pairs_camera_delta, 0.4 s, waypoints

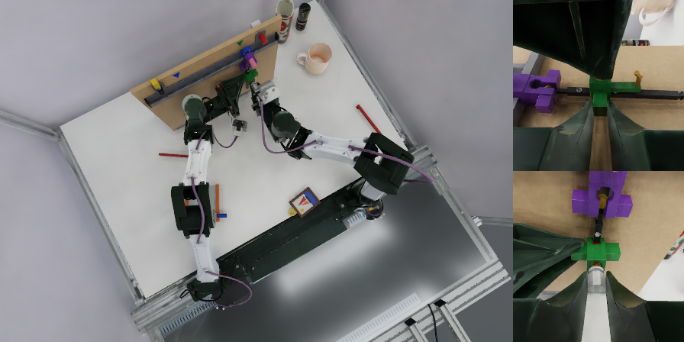R -5 -264 815, -45 -89 10, 89 -46 -3, 18. L -47 -285 823, 87 -49 7, -1 13 99, 14. Camera 958, 1 -12 -99

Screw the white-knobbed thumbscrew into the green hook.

R: position x=+5 y=+1 z=+2 rotation rx=-11.9 ry=-21.4 rz=+0.9 grip=-18 | L: position x=+3 y=+0 z=-3 rotation rx=+0.7 ry=+0.1 rz=+1.2 grip=-14
